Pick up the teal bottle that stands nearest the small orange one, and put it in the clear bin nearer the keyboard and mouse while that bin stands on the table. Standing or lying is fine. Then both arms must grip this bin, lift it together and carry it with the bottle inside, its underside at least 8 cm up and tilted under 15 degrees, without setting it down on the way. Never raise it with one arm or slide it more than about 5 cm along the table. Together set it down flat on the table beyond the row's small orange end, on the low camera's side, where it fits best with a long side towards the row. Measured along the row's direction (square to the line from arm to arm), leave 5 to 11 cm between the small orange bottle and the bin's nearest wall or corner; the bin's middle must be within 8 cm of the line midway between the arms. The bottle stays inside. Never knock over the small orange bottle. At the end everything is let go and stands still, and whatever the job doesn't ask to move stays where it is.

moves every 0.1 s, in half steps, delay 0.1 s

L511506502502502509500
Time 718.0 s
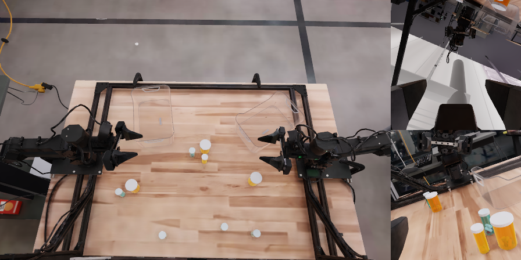C566 R556711326400505508509532594080 L454703327600494497505539592080

L522512503506504518500
L542522509510506533494
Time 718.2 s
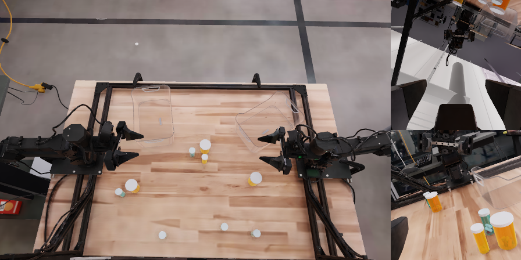C566 R556711326400505508509532594080 L455704327600499496504539592080

L554530512515508544494
L565534514516510551491
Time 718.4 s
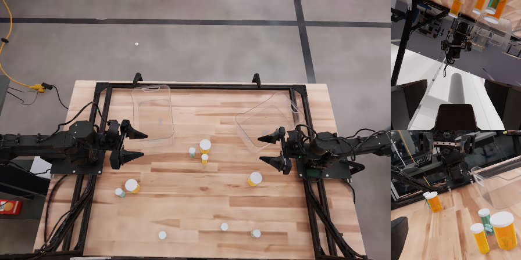C566 R556711326400505508509532594080 L460707328599512494501536593077

L571540515516510555494
L572540516517510557491
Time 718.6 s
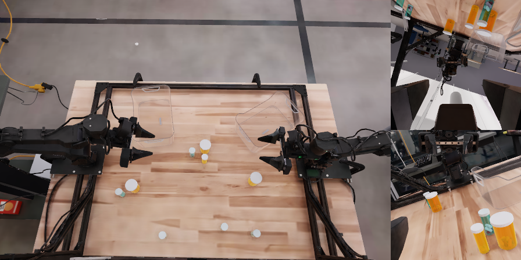C566 R556711326400505508509532594080 L466711329595531492498531595071

L570542517517510557494
L570538517517510557492
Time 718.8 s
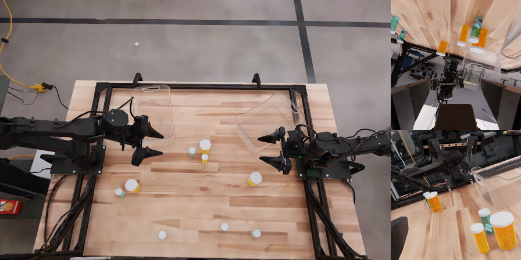C566 R556711326400505508509532594080 L473716331586551490496525597066

L569540516517510557494
L566542515517510557491
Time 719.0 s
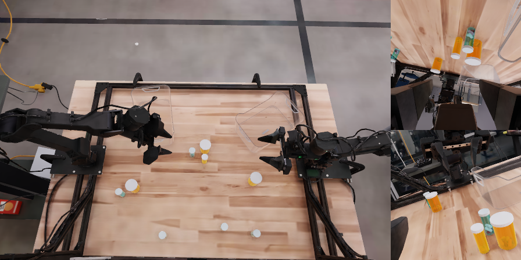C566 R556711326400505508509532594080 L480720333573568491495518598062

L565546517517510557494
L551554512516510555492
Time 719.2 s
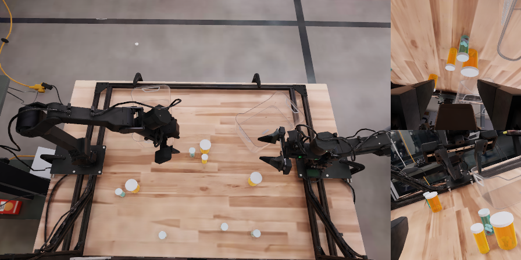C566 R556711326400505508509532594080 L487724334558581493496512599056

L540558510516510551495
L522548506512508539495
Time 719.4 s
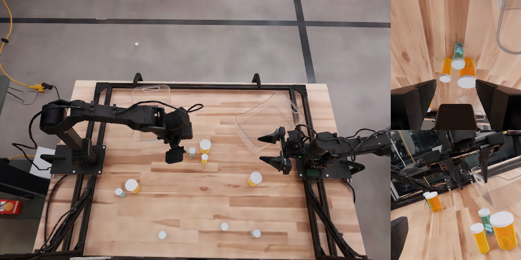C566 R556711326400505508509532594080 L492730335541591496498506600052

L511538504509504528500
L504520502505502514500
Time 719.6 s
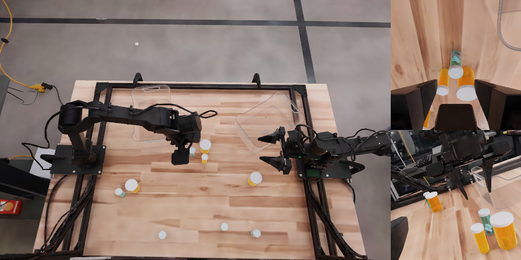C566 R556711326400505508509532594080 L494735336529596498500502600050

L501506502
hold
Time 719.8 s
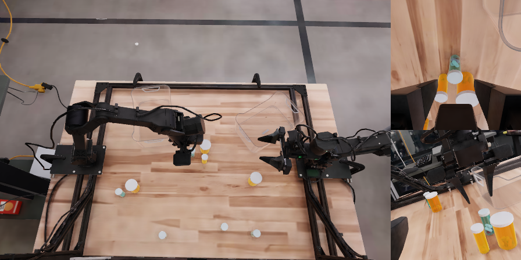C566 R556711326400505508509532594080 L494736336525597500501500600049

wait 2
L506516501
L508536497
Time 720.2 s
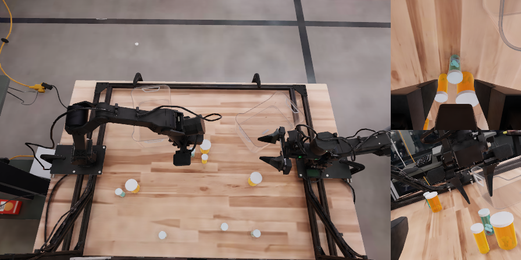C566 R556711326400505508509532594080 L494737336525597500501500600049

L509552498
L509556498
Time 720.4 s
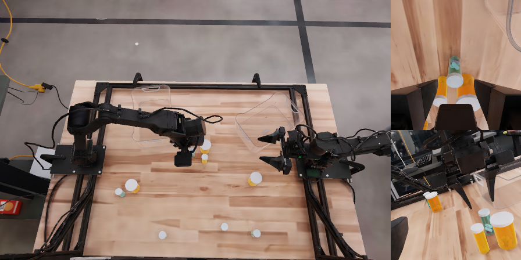C566 R556711326400505508509532594080 L495741336525597500501500600049

L510546500
L507538500
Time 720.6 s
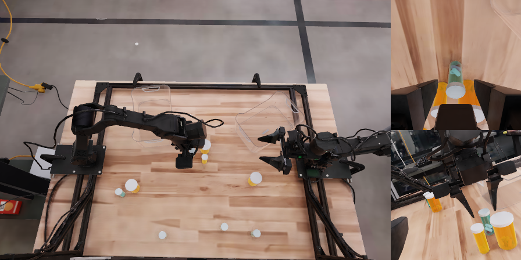C566 R556711326400505508509532594080 L496746335525597500501500600049

L506518501500500500460
L501508502500500500460
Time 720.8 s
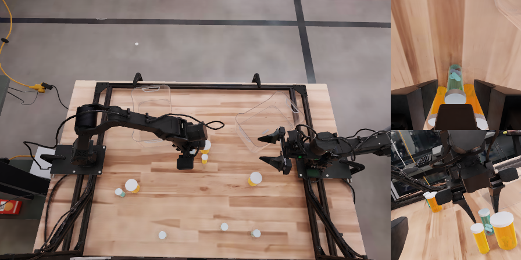C566 R556711326400505508509532594080 L496749335525597500501500600042

L503500500499500498465
L500500500500500500478
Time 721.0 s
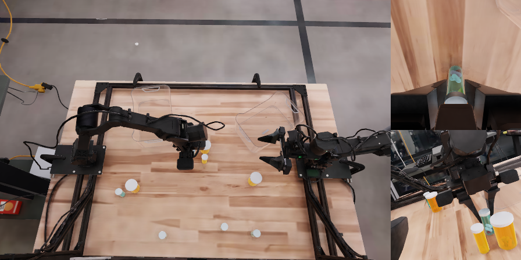C566 R556711326400505508509532594080 L496750335525597500501500600023

L499500498500500500478
L499500498500500500478
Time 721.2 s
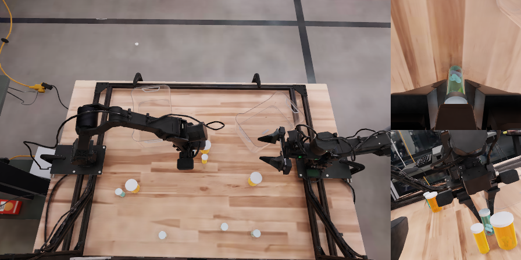C566 R556711326400505508509532594080 L496750335526597499501500600023

L500482500
L498464501
L502436499
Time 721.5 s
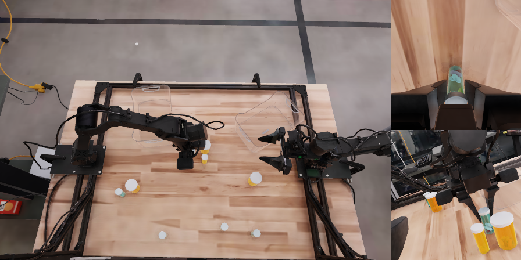C566 R556711326400505508509532594080 L496748335525597499501500600023

L500420500
L500430500
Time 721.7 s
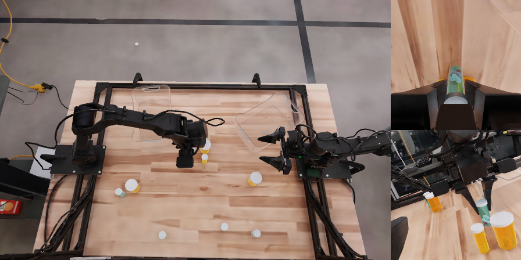C566 R556711326400505508509532594080 L496741335525597499501500600023

L500446500
L500474500
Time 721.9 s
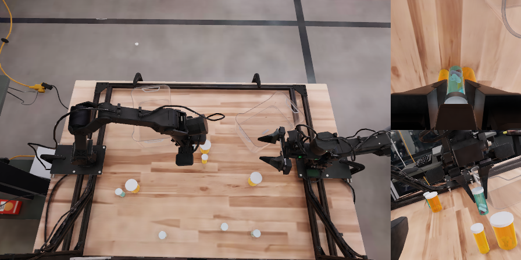C566 R556711326400505508509532594080 L496735335525597499501500600023

L500490500
hold
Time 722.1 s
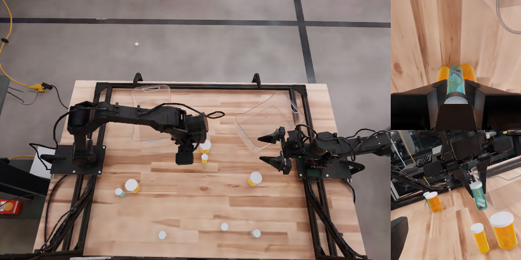C566 R556711326400505508509532594080 L496732335525597499501500600023

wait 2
L492484509
L483470518
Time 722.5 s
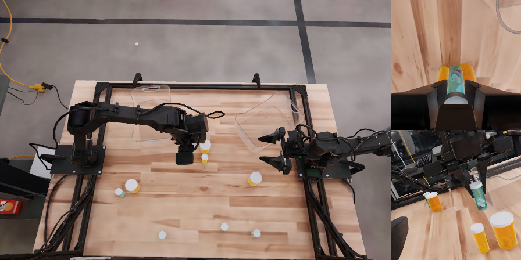C566 R556711326400505508509532594080 L496732336525597499501500600023

L464446532
L450432543
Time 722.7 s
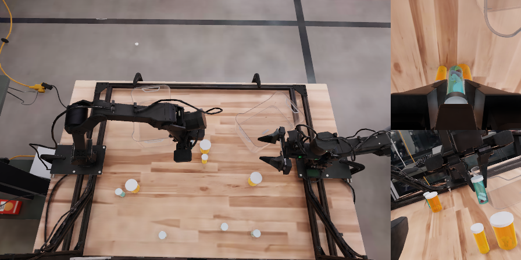C566 R556711326400505508509532594080 L494728338525597500501500600023

L433434560
L423444570
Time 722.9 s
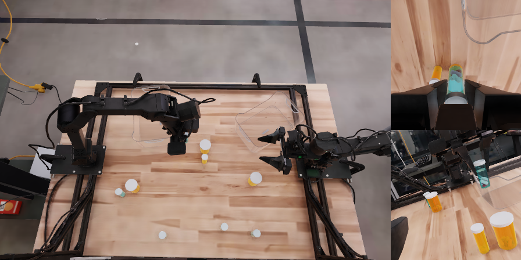C566 R556711326400505508509532594080 L488721343526597500501500600023

L414468579
L411486581
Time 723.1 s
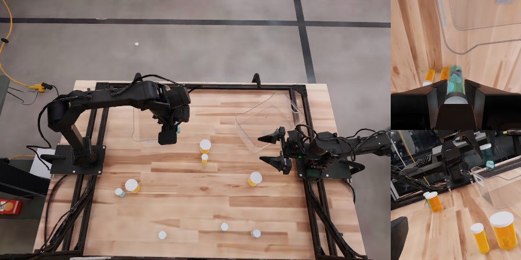C566 R556711326400505508509532594080 L480716351526597499501500600023

L413516580
L416536578501500502490
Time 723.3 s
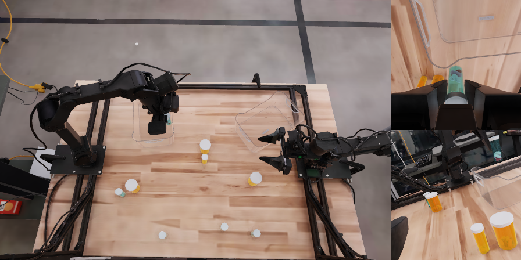C566 R556711326400505508509532594080 L471716359526597499501501600023

L429570563
L446594551
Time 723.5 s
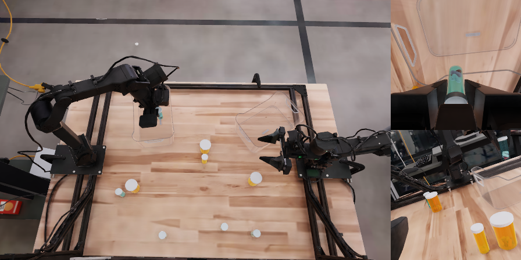C566 R556711326400505508509532594080 L463720367526597499500500600023

L460604537
L470602530
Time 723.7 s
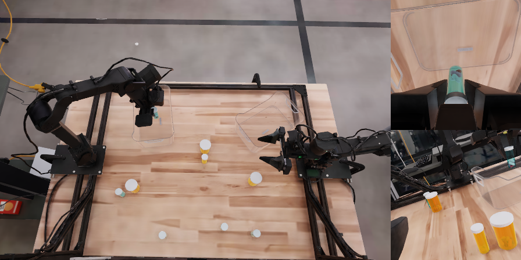C566 R556711326400505508509532594080 L458730371526597499500500600023

L482582516
L490564507
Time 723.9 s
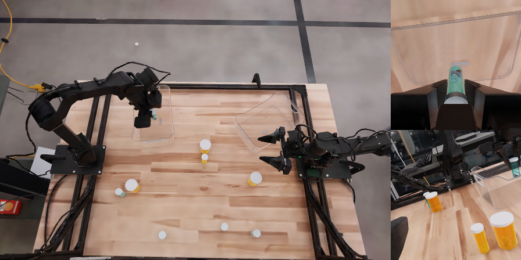C566 R556711326400505508509532594080 L455740374526597499500500600023

L498542501
L500536500
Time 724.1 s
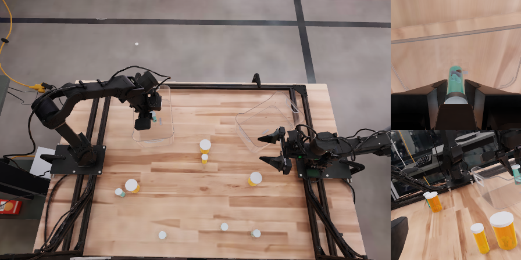C566 R556711326400505508509532594080 L454745374526597499501500600023

L500518500
L500506500
